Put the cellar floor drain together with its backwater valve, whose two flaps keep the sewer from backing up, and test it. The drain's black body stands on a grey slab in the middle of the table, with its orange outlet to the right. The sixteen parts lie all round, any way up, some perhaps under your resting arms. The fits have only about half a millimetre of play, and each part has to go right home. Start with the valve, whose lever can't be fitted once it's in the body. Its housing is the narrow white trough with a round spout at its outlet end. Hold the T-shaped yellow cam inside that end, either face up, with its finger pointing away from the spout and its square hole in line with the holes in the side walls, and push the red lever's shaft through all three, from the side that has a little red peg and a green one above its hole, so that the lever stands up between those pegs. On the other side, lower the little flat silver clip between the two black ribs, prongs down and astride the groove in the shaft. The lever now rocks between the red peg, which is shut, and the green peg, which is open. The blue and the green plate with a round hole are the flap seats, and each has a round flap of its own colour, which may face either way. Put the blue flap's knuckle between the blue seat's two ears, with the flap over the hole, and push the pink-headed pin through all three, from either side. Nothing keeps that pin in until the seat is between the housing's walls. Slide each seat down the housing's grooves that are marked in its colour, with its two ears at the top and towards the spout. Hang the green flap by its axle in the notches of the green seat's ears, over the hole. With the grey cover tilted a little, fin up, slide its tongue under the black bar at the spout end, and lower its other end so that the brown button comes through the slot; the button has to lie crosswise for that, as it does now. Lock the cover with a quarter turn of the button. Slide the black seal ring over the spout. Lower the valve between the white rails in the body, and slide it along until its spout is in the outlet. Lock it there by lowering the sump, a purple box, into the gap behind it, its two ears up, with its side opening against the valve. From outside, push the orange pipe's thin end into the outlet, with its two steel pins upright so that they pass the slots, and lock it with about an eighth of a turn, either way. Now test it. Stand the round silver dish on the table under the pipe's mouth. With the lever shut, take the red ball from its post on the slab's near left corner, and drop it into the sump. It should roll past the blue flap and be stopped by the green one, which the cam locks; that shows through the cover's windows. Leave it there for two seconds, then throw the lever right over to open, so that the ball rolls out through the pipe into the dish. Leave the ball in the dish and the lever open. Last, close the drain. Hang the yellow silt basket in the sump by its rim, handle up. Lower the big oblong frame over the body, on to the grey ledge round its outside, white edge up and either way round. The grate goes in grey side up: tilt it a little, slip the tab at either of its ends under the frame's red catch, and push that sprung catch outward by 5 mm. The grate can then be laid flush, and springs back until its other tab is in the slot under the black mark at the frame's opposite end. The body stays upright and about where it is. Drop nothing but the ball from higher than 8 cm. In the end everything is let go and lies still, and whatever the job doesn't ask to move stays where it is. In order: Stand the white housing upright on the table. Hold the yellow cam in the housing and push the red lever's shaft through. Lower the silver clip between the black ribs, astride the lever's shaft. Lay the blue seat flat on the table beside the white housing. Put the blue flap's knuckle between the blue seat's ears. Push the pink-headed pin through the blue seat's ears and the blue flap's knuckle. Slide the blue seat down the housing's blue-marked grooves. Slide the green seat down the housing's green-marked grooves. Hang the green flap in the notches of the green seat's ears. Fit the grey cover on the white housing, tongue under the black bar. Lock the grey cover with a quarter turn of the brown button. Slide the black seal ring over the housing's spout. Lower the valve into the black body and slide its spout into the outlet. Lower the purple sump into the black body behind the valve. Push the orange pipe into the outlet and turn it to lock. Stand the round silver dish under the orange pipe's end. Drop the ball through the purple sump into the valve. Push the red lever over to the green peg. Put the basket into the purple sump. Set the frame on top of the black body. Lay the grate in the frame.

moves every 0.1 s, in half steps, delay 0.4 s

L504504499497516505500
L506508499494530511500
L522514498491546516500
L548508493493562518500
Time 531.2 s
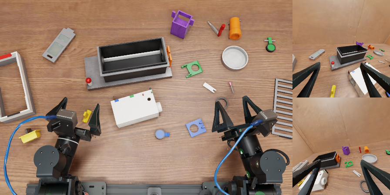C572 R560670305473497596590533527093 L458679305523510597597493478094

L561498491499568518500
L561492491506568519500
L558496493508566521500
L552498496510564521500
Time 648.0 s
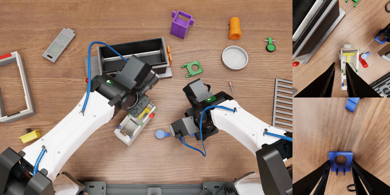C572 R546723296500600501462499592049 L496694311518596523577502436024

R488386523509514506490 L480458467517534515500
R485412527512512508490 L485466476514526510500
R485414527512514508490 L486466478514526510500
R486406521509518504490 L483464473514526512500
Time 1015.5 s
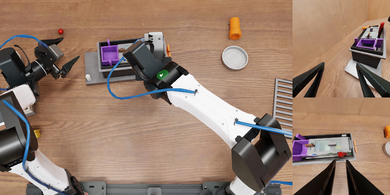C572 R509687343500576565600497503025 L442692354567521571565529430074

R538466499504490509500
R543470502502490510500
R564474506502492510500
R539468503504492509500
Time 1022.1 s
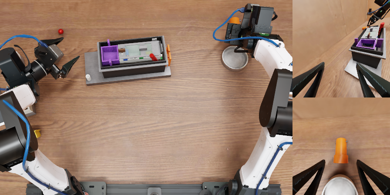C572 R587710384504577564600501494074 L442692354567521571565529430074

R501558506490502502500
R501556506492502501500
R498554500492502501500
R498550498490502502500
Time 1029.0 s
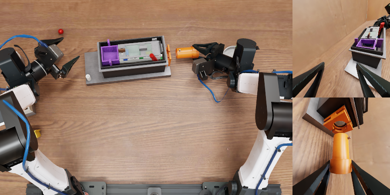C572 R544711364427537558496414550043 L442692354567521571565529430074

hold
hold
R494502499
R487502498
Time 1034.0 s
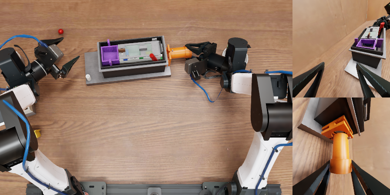C572 R538711364427537557495413550043 L442692354567521571565529430074

R497506492
R497506492
R497506492
R497506492
R497504494
R497504494
R497504496
R497502496
R497502496
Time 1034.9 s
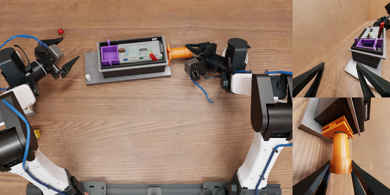C572 R538711363427538558495413550043 L442692354567521571565529430074

R497502496
R497502496
R497502496
R497502496
R497502496
R497502496
R497502496
R497502496
R497502496
R506502499
R514502499
R511502496
R507502495
R506502499
R509504504
R507504507
R508504509
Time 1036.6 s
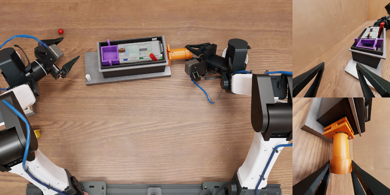C572 R538711363427538557494414550043 L442692354567521571565529430074

R506502511
R506498511
R506498511
R506494509
R505494507
R505494505
R505496503
R504496501
R504500501
R504502501
R503500504
R501500506
R501500506
R501500506
R501500506
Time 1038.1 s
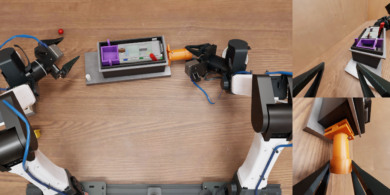C572 R538711362426537556494414550043 L442692354567521571565529430074

R501500506
R501500506
R501500506
R501500506
R501500506
R501500506
R503500506
R505500505
R505500505
R505500505
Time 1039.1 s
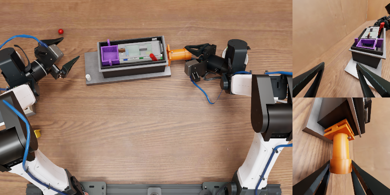C572 R537711362426538556494414550043 L442692354567521571565529430074

R505500505
R505500505
R505500505
R505500505
R505500505
R505500503
R505502503
R505500503
R505500503
hold
hold
R496502503504502499490
R492502503506502501490
R496502503
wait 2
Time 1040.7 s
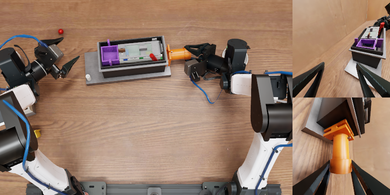C572 R537711362426537556494414550043 L442692354567521571565529430074

hold
R494502501
R487500498
R483500497
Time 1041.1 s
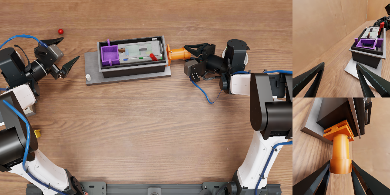C572 R537711363425535556494412548043 L442692354567521571565529430074

R481502497
R475500496
R500500500500500500490
R500500500
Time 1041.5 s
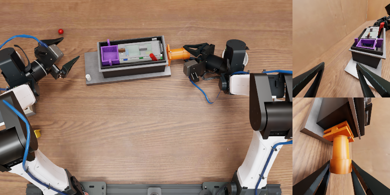C572 R536711363425535556494412547043 L442692354567521571565529430074

hold
hold
R494500499
R490502500
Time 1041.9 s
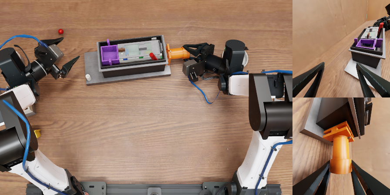C572 R536711363426535557495412547043 L442692354567521571565529430074

R484502499500500500490
R479502498
R475502498
R469502498
R465502496
R500500500
R500500500500500500490
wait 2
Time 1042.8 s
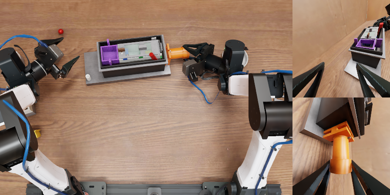C572 R535711363426535558495412547043 L442692354567521571565529430074

hold
R492500501500498500490
R486502503500496500490
R482502503502494500490
R477502506502492500490
R500500500500500500490
R500500500
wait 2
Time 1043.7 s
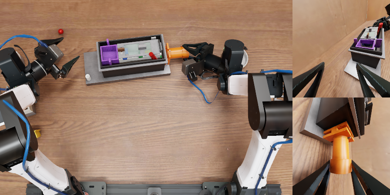C572 R535711364426535558495412547043 L442692354567521571565529430074

R494500501500498500490
R488502502
R485502505502496498490
R479502506
R474502505
R500500500500500500490
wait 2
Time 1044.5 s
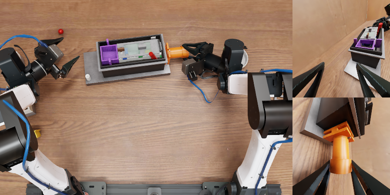C572 R535711364426535557495412547043 L442692354567521571565529430074

hold
R497500496
R497500492500496500490
R492500489
R488500488
R483500487
R479500488
R479500488
R479500488
R479502488
R479500488
R479500488
R479500488
R479500488
R479500488
R477502484498494500490
R472504481498492500490
R469504477496490503490
R467506474496488503490
R464508472496486503490
R462508468494484503490
R462508468494484503490
R462508468494484503490
R462508468494484503490
R462508468494484503490
R462508468494484503490
R462508468494484503490
R464508470494486503490
R464508470494486503490
R466508472494486503490
R469506473492486501490
R469506473490488502490
R471504477490488502490
R478504478490490500490
R492504481490494500490
R495502483490494500490
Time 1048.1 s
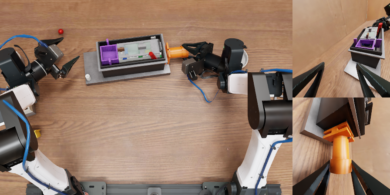C572 R535711364425535557495412548043 L442692354567521571565529430074

R497502484490496500490
R497502484494496501490
R497500484496496501490
R497504482494494501490
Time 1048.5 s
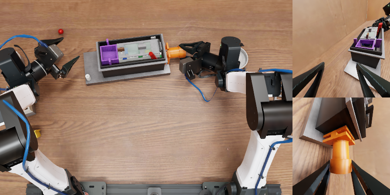C572 R532711364425537554494414551043 L442692354567521571565529430074

R497504482494494501490
R497500484496494501490
R497500486
R496500487
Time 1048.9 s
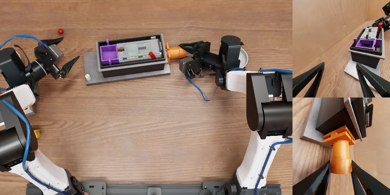C572 R532711364425538554494415553043 L442692354567521571565529430074

R497500486
R491502485
R487500486
R483500487498496500490
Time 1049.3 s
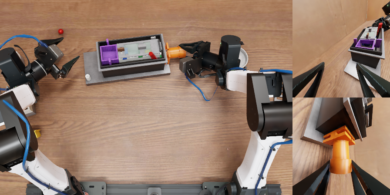C572 R532711364425539553494416554043 L442692354567521571565529430074

R479502488
R481502485
R481502485
R481502485
R481502485
R481504485
R481504485
R481504485
R481504485
R479492496494496499490
R479480506490496500490
R481480510481498497490
R486486511477498496490
R485486509477498496490
R485486509479498496490
R486488511477498496490
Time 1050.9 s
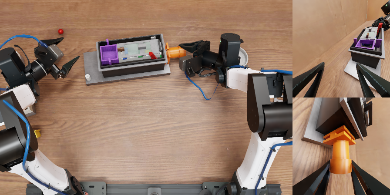C572 R532712364426544551493420559043 L442692354567521571565529430074

R484488511477498496490
R484490513477496498490
R484492513478496500490
R484494513476496500490
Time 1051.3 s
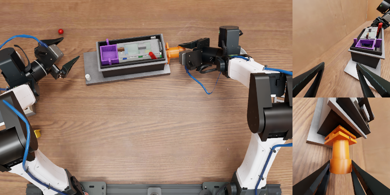C572 R533712363427555541491433573043 L442692354567521571565529430074

R484494513476498500490
R485498509474498501490
R486500503469498500490
R487502498469498500490
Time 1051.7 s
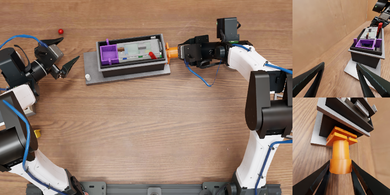C572 R533712363430565530488448584043 L442692354567521571565529430074

R487502496472498501490
R489504494474498503490
R487504494484498503490
R487504496491498506490
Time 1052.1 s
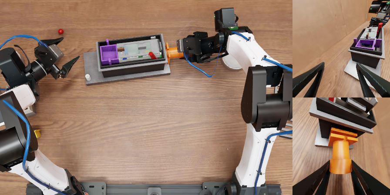C572 R533712362432572517487465593043 L442692354567521571565529430074

R487504496495498505490
R487504496495498505490
R487504496495498505490
R487504496495498505490
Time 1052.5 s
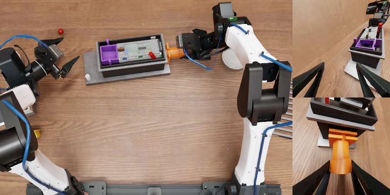C572 R533712362434574509486476596043 L442692354567521571565529430074

R487504496497498505490
R489504496497498507490
R489504496497498505490
R493502497
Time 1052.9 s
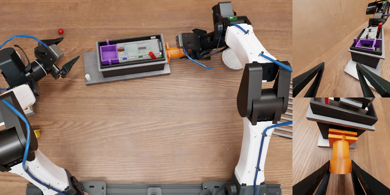C572 R533712362434575509486477596043 L442692354567521571565529430074

R498502498498500502490
R504500501
R509500502502500500490
R509500502
R509500502
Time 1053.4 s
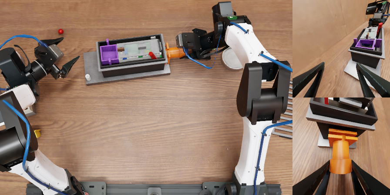C572 R533712362434575508486477596043 L442692354567521571565529430074

R509500502
R509500502
R509500502
R509500502
R509500502
R507500503
R507500503
R506500501
R506500501
R506500501
R506500501
R504500501
hold
R502500500500500500531
R502500500500500500531
R502500500500500500526
R507504503
R509506502497504494500
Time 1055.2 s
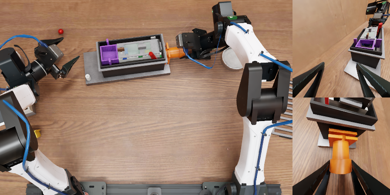C572 R533712362434574508486477596045 L442692354567521571565529430074

R509506502497504494500
R507506505499504494500
R507504505
R505504503
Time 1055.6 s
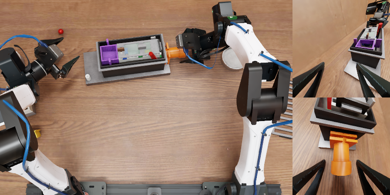C572 R532711362432573507485476596073 L442692354567521571565529430074

R502502502
hold
hold
hold
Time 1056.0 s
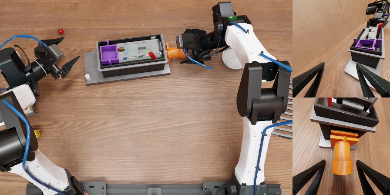C572 R533712361433574507485477596073 L442692354567521571565529430074

hold
R508484509504500501500
R515470514508502501500
R528450517511502502500
